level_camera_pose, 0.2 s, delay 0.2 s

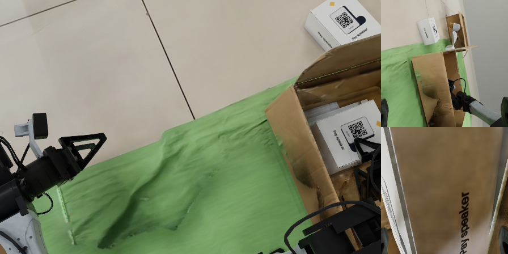R 388 1192 299, -30 56 77, 18 83 -53, 97. L -179 956 266, 78 23 58, 33 -94 -7, 98. Camera 1262, 0 95 30, 100 0 0
R597798325470556577518583447097 L455739316578523558533406493098

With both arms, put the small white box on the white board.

R596765324469555577516583447098
